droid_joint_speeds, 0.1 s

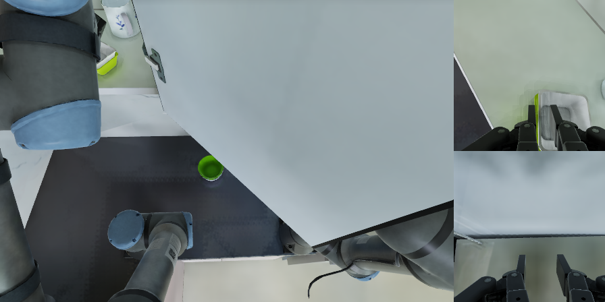R joints -129 -83 -110 -53 108 -36, 379 -670 314, 50 0 -87, 1 -100 0, 33. L joints -90 -54 -80 -99 114 -56, 248 277 657, 55 41 -73, 79 -53 30, 17. Camera -152 4 975, 49 -3 -87, -3 -100 2

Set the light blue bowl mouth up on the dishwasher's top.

[0.00, 0.00, 0.00, 0.00, 0.00, 0.00, 0.61, -0.35, -0.18, 0.41, -0.35, 0.20, -0.32, 0.78]
